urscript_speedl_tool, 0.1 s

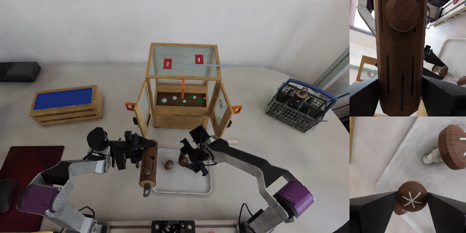R 48 797 260, -47 88 6, 56 35 -75, 46. L -73 651 259, 100 0 1, 0 96 -26, 51. Camera 848, 1 85 52, 100 -1 0

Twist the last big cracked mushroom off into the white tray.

speedl(in_tool([0.000, -0.004, 0.006, 0.00, 0.00, 0.00]), a=5) # right
rq_move(129) # right
speedl(in_tool([0.000, 0.000, 0.000, 0.00, 0.00, 0.00]), a=5) # left
rq_move(225) # left
